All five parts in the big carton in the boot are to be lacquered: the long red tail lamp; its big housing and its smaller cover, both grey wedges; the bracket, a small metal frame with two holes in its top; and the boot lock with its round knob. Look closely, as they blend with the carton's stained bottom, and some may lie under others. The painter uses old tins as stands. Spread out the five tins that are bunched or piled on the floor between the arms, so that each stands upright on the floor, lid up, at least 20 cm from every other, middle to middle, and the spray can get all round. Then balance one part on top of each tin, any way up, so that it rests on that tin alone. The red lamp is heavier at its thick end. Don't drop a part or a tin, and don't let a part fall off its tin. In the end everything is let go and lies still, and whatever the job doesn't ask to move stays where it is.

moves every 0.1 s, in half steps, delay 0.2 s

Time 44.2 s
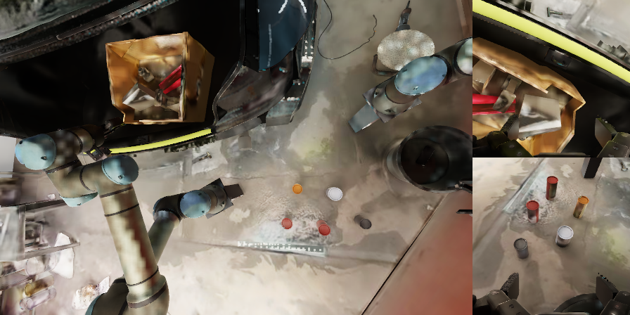C574 R647740226444582484462492592087 L339649295475588541413498451088

hold
hold
hold
hold
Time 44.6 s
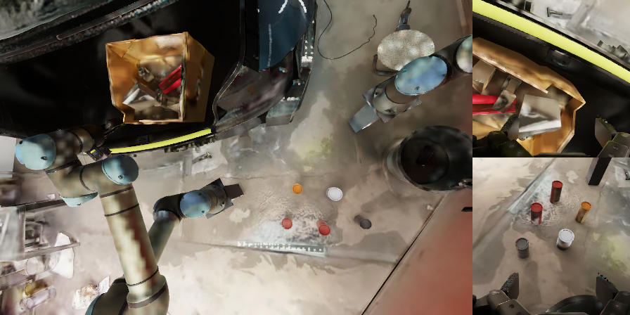C574 R648739227443581483459490591087 L339649295475588541413499451088

L500500504501498498500
L499502513501492494500
L497506527502482486500
L494510541504472477500
L491514553506464472500
L489520563506458468500
L483526571504450462500
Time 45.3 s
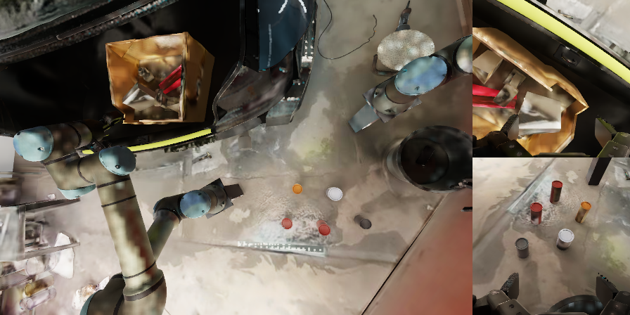C574 R648739227443581483459490591087 L338650301479590539420508440088

L479532581504446458500
L473538584502442457500
L468544585502440457500
L465548583500438456500
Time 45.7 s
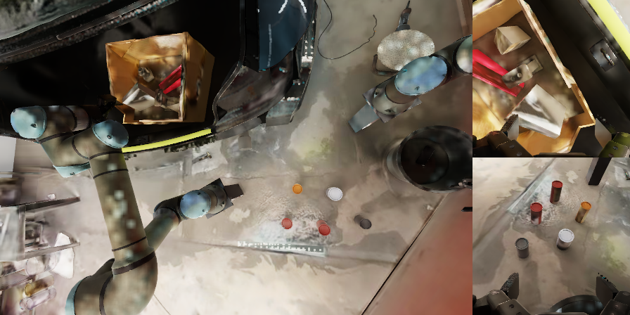C574 R648739227443581483459490591087 L335655314489592537447526419088

L461552581500438456500
L459556576499440458500
L458556569498444460500
L459554561497448463500
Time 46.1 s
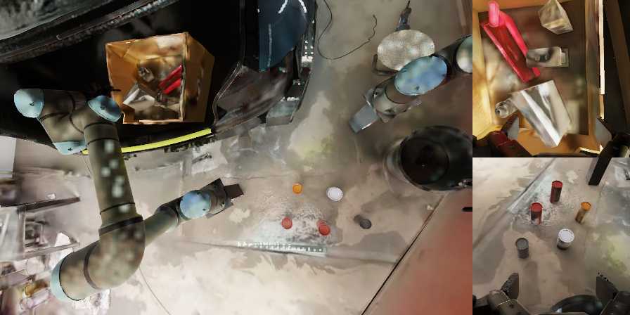C574 R648739227443581483459490591087 L329664329502594535491535407088

L464550552497454468500
L468542541496462474500
L473532530497472481500
L483520519497484488500
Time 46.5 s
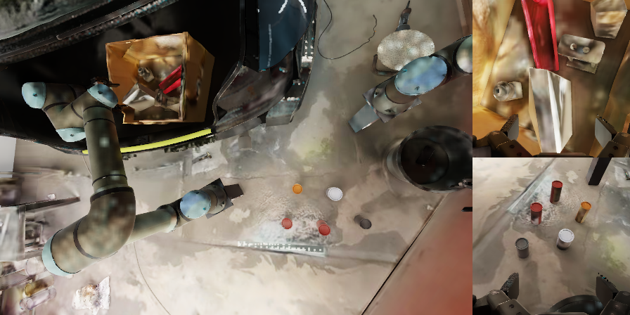C574 R648739227443581483459490591087 L323673339510593535525532409088

L492510507498494495500
hold
hold
hold
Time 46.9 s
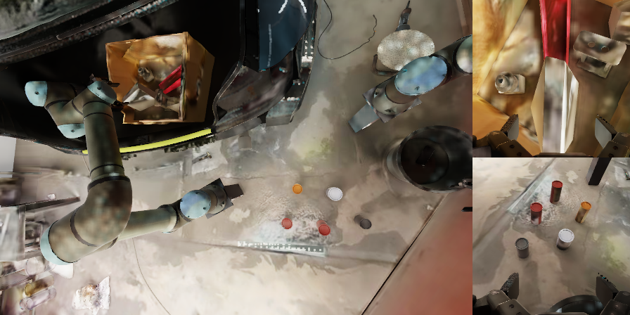C574 R648739227443581483459490591087 L319678343515592535539527412088

hold
L500510504502500501479
L502520510502500501479
L503528512500500500480
L505528513498500499495
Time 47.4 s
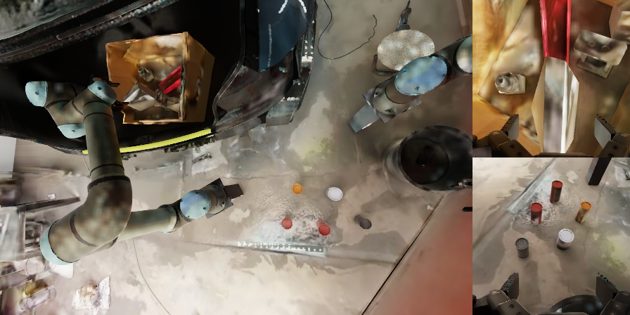C574 R648739227443581483459490591087 L319678343514592536539528412080

L506528511
L506530511
L506528511
L506528511
